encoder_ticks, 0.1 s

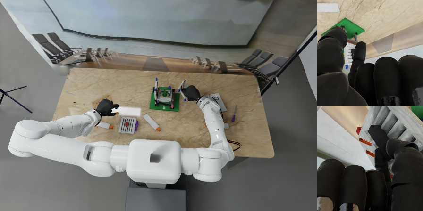R joints -68 -61 68 -63 -105 -22 -42, 582 -183 131, 39 49 -78, -63 -47 -62, 10, tips 14 -135 183, 14 -155 183, -3 -130 114, 11 -124 105, 25 -126 96. L joints 99 31 -51 -129 10 5 43, 351 269 239, 8 -44 -90, 97 -18 17, 24, tips -14 141 200, -13 162 187, -25 138 99, -4 131 97, 12 130 94. Camera -166 -34 1308, 47 3 -88, 5 -100 -1
1275,1353,2822,1327,851,1798,1568,10,14,-135,183,14,-155,183,-3,-130,114,11,-124,105,25,-126,96,3176,2404,1462,581,2157,2103,2535,24,-14,141,200,-13,162,187,-25,138,99,-4,131,97,12,130,94

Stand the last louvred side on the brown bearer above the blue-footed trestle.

1242,1335,2867,1266,933,1748,1657,0,14,-135,183,14,-155,183,-3,-130,114,11,-124,105,25,-127,96,3176,2404,1462,581,2157,2103,2535,26,-14,141,200,-13,161,187,-25,138,99,-4,131,97,12,130,94
